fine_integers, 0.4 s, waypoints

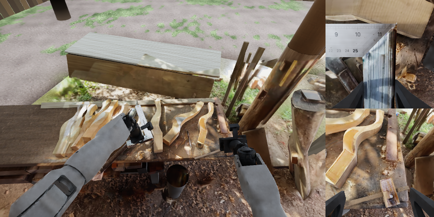R 596 -285 196, 78 -6 -62, 4 -99 14, 80. L 649 192 99, 12 -23 -97, -93 -36 -3, 38. Base. Camera 157 58 929, 66 0 -75, 0 -100 0
59571,-28494,19612,27249,1481,13155,7995,64850,19250,9935,24672,-17077,3446,3803,0,0,0

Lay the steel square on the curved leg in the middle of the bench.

58970,-30687,16852,27531,2426,12924,6913,67009,13065,9461,25896,-15972,4528,2516,0,0,10
